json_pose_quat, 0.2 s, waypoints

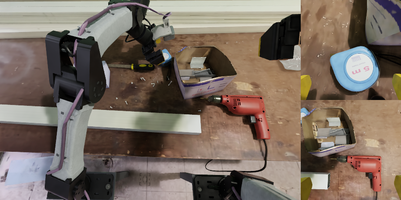R 279 -273 321, 51 0 -86, 1 -100 1, 94. L 508 -22 69, 14 -57 -81, -98 -17 -4, 94. Camera 62 -3 552, 41 3 -91, 2 -100 -3
{"right": {"position": [0.279, -0.273, 0.321], "rotation": [0.002, 0.965, 0.005, 0.262], "gripper": 0.094}, "left": {"position": [0.508, -0.022, 0.069], "rotation": [0.183, 0.724, -0.616, 0.249], "gripper": 0.094}}

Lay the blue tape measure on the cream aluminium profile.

{"left": {"position": [0.509, -0.031, 0.057], "rotation": [0.188, 0.728, -0.614, 0.239]}}
